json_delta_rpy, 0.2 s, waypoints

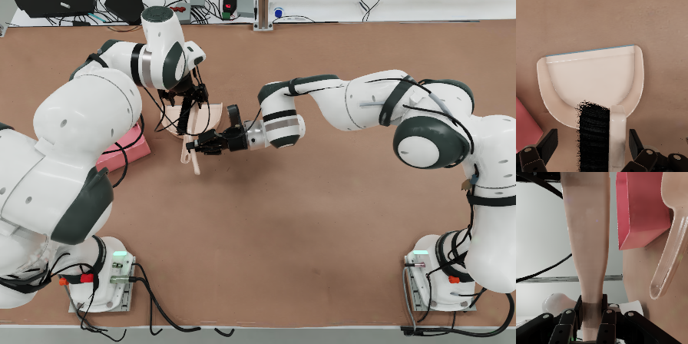R 315 236 178, -20 98 0, 0 0 -100, 25. L 469 260 175, -3 4 -100, -9 -100 -3, 85. Camera -95 21 1036, 36 1 -93, 0 -100 -1

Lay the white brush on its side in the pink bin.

{"right": {"grip": 0.00}, "left": {"position": {"x": 9.5, "y": -9.0, "z": 3.2}, "rotation": {"roll": -2.0, "pitch": -1.5, "yaw": -0.9}, "grip": 0.91}}
